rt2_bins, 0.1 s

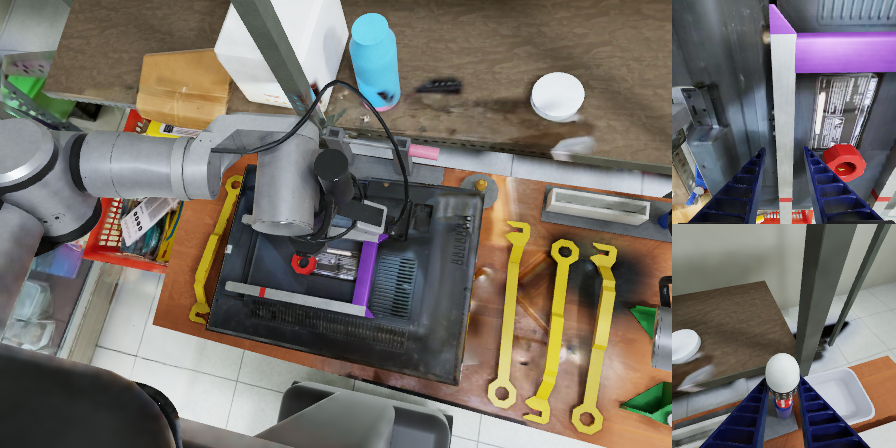R 448 -538 168, 83 -28 -49, -31 -95 1, 29. L 330 29 131, 0 5 -100, -100 1 0, 40. Camera 179 -173 854, 22 23 -95, 18 -96 -20

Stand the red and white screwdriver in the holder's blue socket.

0 128 128 128 128 128 128 255 128 128 128 128 128 128 154
